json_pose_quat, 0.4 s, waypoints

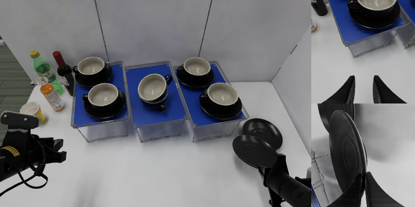R 214 -324 120, 66 0 -75, -74 9 -66, 4. L 233 273 266, 65 -14 -75, -20 -98 1, 21. Camera 1 8 732, 61 0 -79, 0 -100 0
{"right": {"position": [0.214, -0.324, 0.120], "rotation": [0.261, -0.632, 0.689, -0.241], "gripper": 0.004}, "left": {"position": [0.233, 0.273, 0.266], "rotation": [0.038, 0.930, -0.092, 0.354], "gripper": 0.021}}

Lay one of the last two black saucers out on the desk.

{"right": {"position": [0.191, -0.184, 0.114], "rotation": [0.336, -0.770, 0.530, -0.118], "gripper": 0.000}, "left": {"gripper": 0.022}}
